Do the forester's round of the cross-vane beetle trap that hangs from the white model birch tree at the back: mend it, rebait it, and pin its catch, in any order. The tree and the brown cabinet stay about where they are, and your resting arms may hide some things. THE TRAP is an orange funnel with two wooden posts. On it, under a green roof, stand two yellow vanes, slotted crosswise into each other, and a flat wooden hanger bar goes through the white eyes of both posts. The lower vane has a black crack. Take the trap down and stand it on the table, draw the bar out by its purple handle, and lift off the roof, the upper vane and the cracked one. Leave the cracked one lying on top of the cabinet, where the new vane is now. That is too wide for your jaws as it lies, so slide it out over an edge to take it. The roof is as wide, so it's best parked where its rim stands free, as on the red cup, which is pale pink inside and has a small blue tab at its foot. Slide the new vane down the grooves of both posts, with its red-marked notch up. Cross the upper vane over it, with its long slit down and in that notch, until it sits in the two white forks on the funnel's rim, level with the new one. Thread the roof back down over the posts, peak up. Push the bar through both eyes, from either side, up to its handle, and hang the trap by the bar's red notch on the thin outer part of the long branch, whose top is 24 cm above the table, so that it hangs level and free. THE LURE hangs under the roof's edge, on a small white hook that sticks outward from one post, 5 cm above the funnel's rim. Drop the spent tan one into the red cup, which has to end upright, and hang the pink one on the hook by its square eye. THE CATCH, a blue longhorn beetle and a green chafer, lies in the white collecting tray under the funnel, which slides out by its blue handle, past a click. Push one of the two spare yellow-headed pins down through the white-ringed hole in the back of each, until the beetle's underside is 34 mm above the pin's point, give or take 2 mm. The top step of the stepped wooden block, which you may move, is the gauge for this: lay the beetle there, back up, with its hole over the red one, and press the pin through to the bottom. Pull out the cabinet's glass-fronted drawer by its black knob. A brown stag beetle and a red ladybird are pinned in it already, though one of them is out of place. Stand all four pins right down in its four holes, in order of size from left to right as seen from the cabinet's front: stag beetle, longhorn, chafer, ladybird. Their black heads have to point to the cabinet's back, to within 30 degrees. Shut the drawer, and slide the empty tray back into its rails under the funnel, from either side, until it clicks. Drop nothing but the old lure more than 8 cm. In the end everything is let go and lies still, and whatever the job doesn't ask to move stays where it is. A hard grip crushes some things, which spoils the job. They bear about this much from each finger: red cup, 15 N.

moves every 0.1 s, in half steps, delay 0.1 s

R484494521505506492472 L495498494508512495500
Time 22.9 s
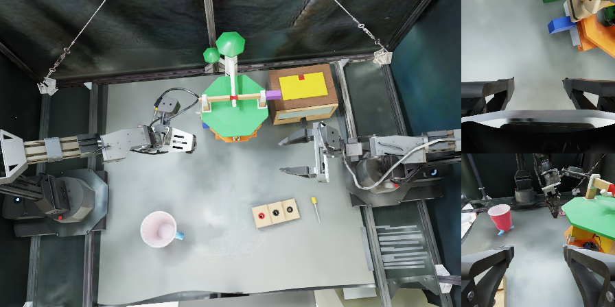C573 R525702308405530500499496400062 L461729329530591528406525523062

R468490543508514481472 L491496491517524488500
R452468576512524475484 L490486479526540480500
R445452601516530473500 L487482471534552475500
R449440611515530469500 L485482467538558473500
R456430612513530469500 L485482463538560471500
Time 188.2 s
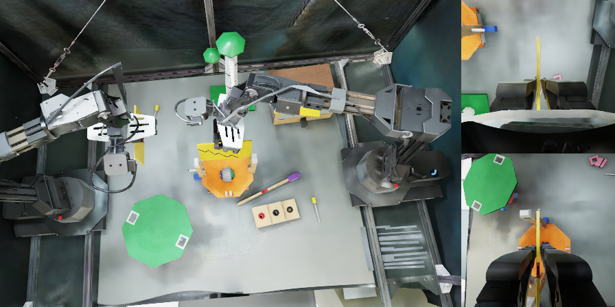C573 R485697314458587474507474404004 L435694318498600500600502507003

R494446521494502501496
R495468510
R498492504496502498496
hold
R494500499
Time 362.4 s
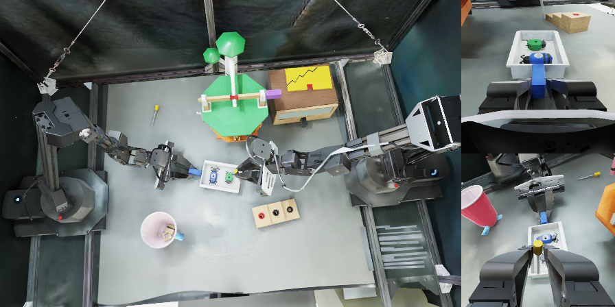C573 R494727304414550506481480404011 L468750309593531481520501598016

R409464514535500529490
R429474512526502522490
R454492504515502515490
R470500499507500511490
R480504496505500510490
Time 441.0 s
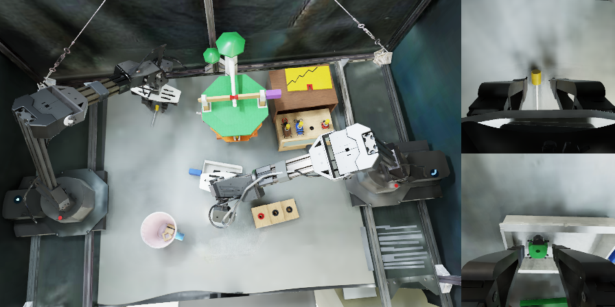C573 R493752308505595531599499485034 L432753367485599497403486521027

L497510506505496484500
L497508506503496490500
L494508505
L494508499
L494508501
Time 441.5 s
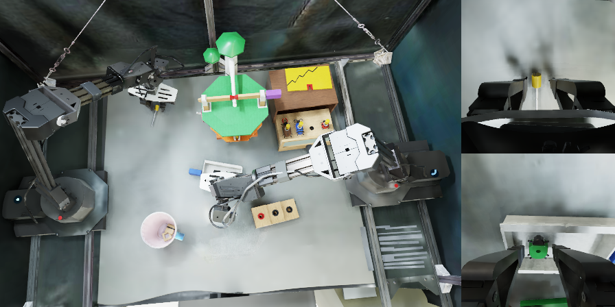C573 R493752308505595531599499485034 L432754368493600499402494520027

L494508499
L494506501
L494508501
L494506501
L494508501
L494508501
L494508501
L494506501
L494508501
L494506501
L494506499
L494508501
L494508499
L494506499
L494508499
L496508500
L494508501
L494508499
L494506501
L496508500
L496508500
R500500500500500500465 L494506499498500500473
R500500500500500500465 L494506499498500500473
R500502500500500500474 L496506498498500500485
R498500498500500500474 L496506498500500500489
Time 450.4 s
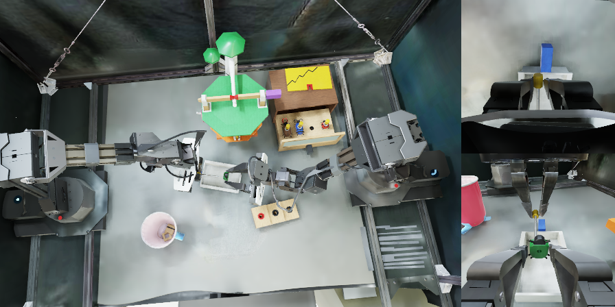C573 R489739304406531515484499401026 L470740307508600501485502401011

R505510494 L505496506
R503510492
R505508494
R505508492
R505510494
R503508492
R505510494
R505510494
R505510494
R505508494
R505510494
R503508494
R503508494
R503506494
R503506494
R501504494
R504506496
R504508496
R504506496
R502506496
R501506494
R501506494
R504506496
R504506496
R500502498
R498498500
L504500498
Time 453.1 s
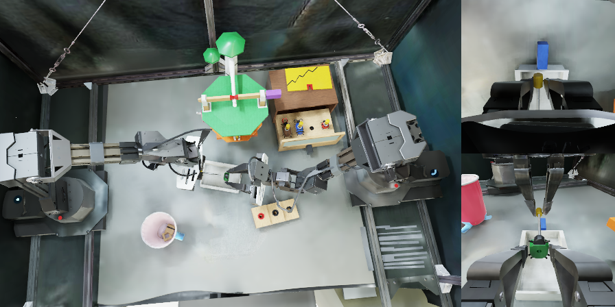C573 R490740303406532515484499401026 L471739308506600502484503401011

L507502493498500498490
R498494500 L514502495
R498496502 L516504497
R498496502 L514504499
R498496500 L512504499
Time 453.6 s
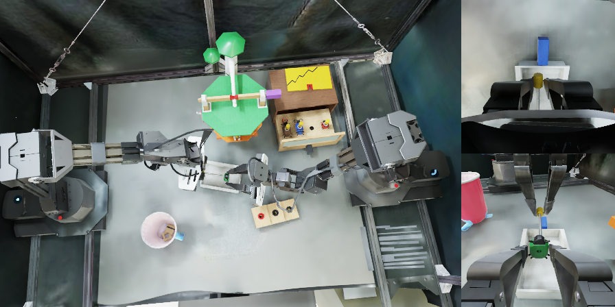C573 R490740303406532514485500401026 L472739308507600502484503401011

R500496502 L514504497
R500496502 L516502497
R500496502 L518502496
L520500496
L518500498
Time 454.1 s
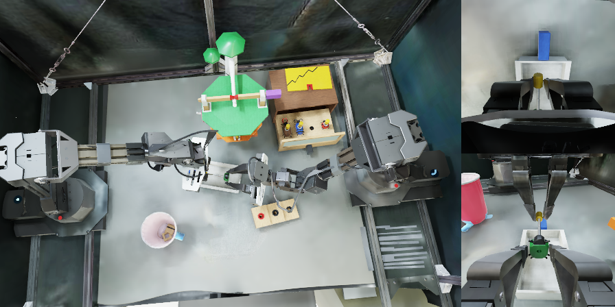C573 R489740303406532514485499401026 L475739307506600502483503401011

L518500498
L520500500
L516502499
L516500499
L520500498
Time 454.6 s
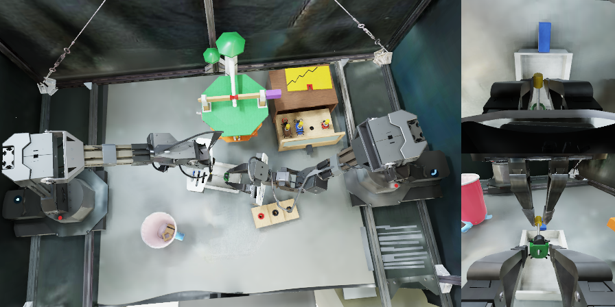C573 R489740303406532514485500401026 L478739307506600502483503401011

L518500498
L516500499
L518500496
L516500499
L508500499
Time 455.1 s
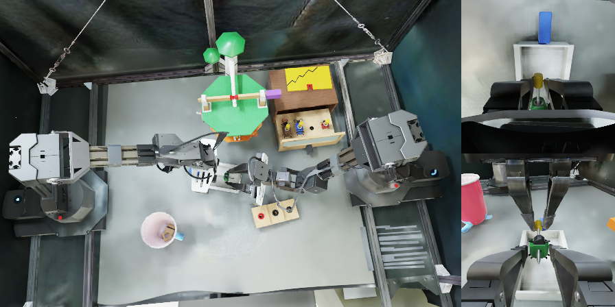C573 R489740303406532514485500401026 L481739306506600502484503401011

L504500500
L504500500
L504500500
L506498499
L504500500
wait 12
R498500500500500500514
R498500500500500500510
R498500498500500500508
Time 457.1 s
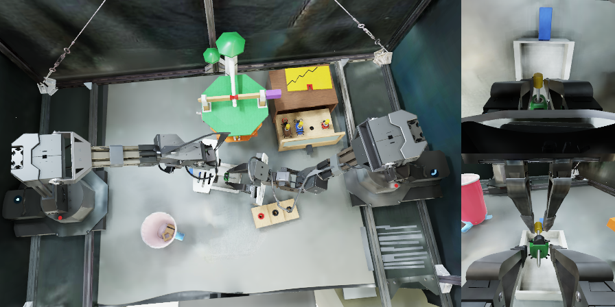C573 R489740303406532514485500401035 L482739306507600502484503401011

hold
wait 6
R522492496
R545484490498498498500
R577492481492488481500
R594508474485480463500
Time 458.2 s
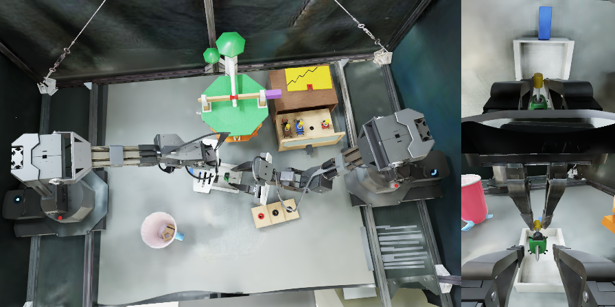C573 R496738302407535512486499401035 L482739306507600502484503401011

R604518475483476443500 L486486501500504498490
R611524480486476431500 L474472502501510494490
R609508483492476426500 L487482491507528483490
R605494485495478424500 L507498485510542473490
R605468483499480424500 L524514478513550467490
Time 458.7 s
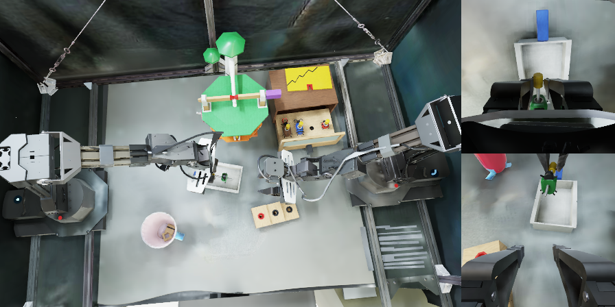C573 R517740297431572493501491400035 L481737306513599503474506404011

R607452485505482423500 L532518471517554464490
R612442492514486427500 L534514471521554464490
R610436494518488428500 L532510473523554464490
R594438498517492440500 L530504479527552464490
R576444501516496452500 L529502485531550463490
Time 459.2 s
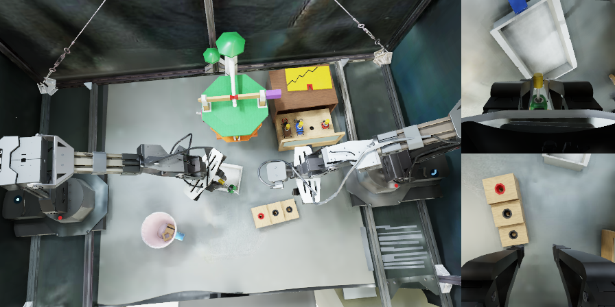C573 R541729295481598494508495400035 L489740301541591505442531425011

R542466502510498473500 L527498492535548465490
R516484501505498488500 L526494496537548465490
R500494500 L525490492539548466490
R496498498 L523488492539546466490
R496500496 L521486484541548468490
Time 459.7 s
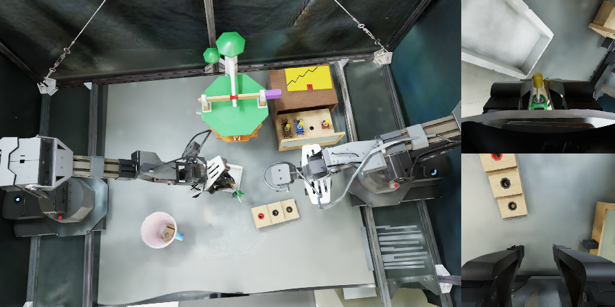C573 R549723295497600499509500400035 L497737300567574508433564461011

R496500496 L518490476542550470490
R496500498 L514492471544552472490
R496500498 L513490465544552474490
R496500496 L511490465546548474490
R496500496 L513488467548546474490
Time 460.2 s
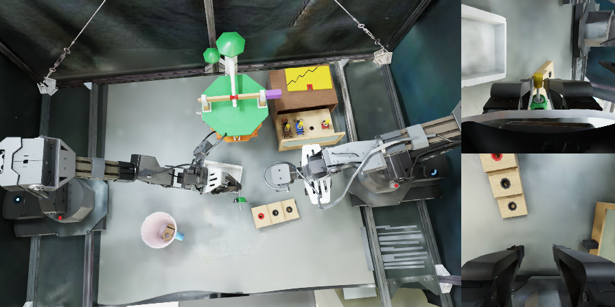C573 R549723295497600499509500400035 L503732294585553499448584514011

R496500498 L513488467550544476490
R496500498 L513488469550542476490
R496500496 L515486467552538475490
L517486466552536473490
R496500496 L519482464554536473490
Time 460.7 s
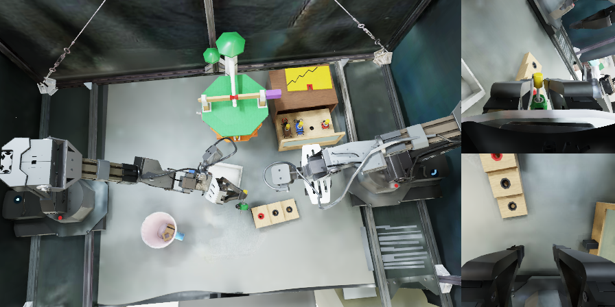C573 R549723295497600499509500400035 L507728288592538491473579555011

R496500498 L521480466554534471490
R496500498 L527472470553532467490
L531470467553532467490
L531466469553530465490
R498502498 L531464469553528463490
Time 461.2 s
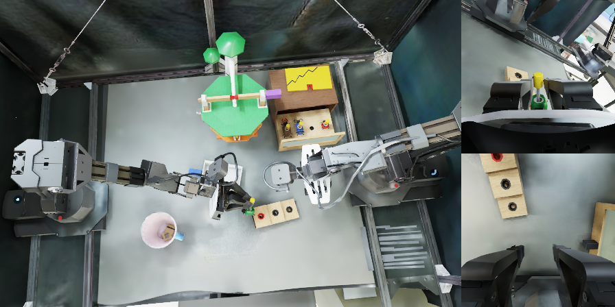C573 R549723295497600499509500400035 L512723282595524480505551586011

L529466469551526461490
L528468472549524462490
L522476476539520466490
L518484480534516471490
L511502487522510480490
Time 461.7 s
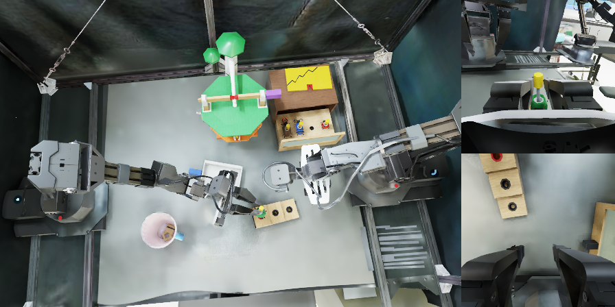C573 R549723295497600499509500400035 L517718276595508469530512595011

L507514491513506487490
L504524496505504494490
L502526498504502496490
L502514500
L502504502
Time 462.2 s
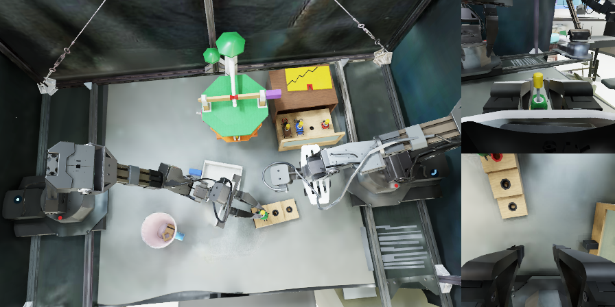C573 R549723295497600499509500400035 L518722274594505465535502594011

L502496502
L502496502
L502494502
L500494502
L500496502
L500494502
L500494502
L500496502
L500494502
L502496502
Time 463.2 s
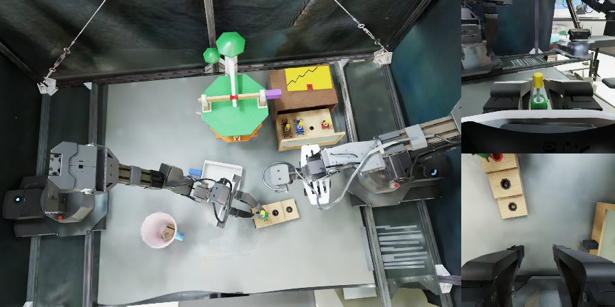C573 R549723295497600500509500400035 L518723274594504465535501594011

hold
L502496502
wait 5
L500504500500500502490
L500510500502500504490
L502516500505500506490
L500520500503500508490
L500520502503500506490
L500518502
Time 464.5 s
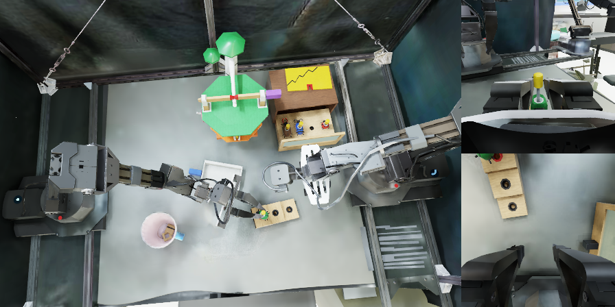C573 R549723295497600499509500400035 L518724274594506465535500594011

L500518500
L500516500
L500516502
L500514502
L500514500
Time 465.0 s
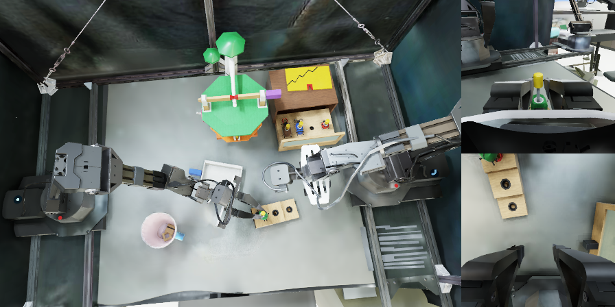C573 R549723295497600499509500400035 L518727274593507465535500594011

L500518502
L500518502
L500516502
L500518502
L500518502
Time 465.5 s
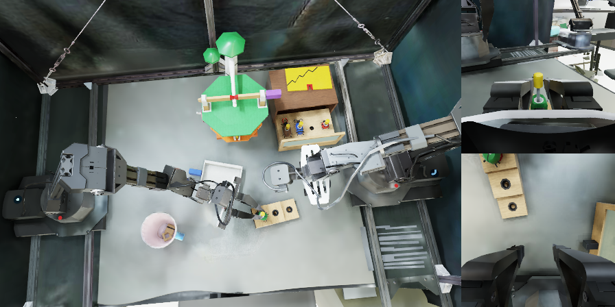C573 R549723295497600499509500400035 L518730274593507465535500594011

L500516502
L500516502
L500520504
L498518502
L500516504
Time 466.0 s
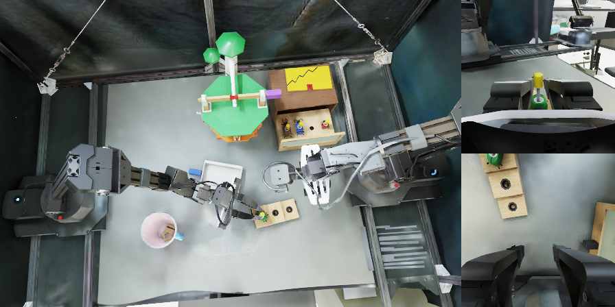C573 R549723295497600499509500400035 L518733274593507465535500594011

L498522502
L498520502
L498522502
L498524502
L498522502
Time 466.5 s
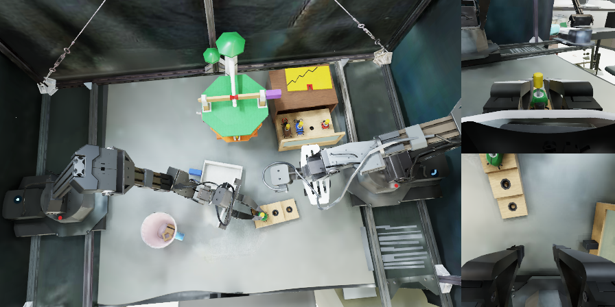C573 R549723295497600499509500400035 L519735274593507465535500594011

L498520504
L496528502
L496528502501500506490
L496534502501498508490
L494540503501498508490
